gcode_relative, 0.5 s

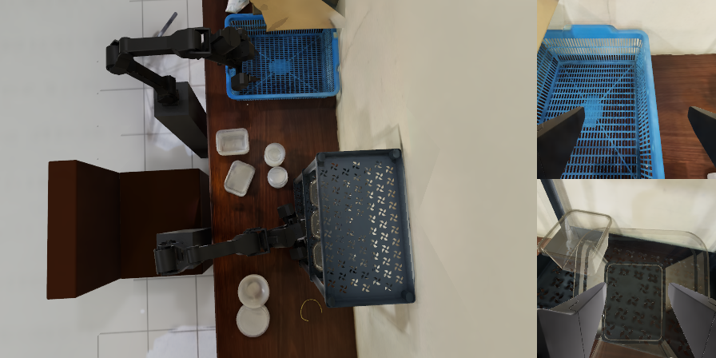R 500 -236 146, 80 16 -58, 22 -97 4, 55. L 353 303 269, 74 -1 -67, -1 -100 0, 86. Camera 358 -190 1363, 1 11 -99, 100 -6 1

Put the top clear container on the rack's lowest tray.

T1 G91 G1 X50.1 Y1.2 Z-35.9 A0.3 B-1.3 C-0.1 S67.7
